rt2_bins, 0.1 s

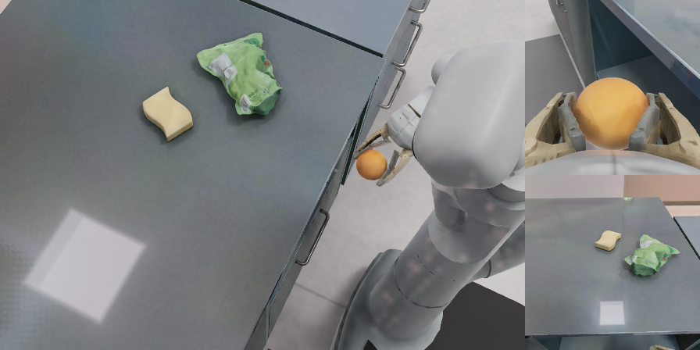R 220 -114 282, 36 79 -50, 91 -41 1, 63. Camera 163 523 1602, 18 -35 -92, -89 -46 0

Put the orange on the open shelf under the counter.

0 128 125 117 127 128 124 220
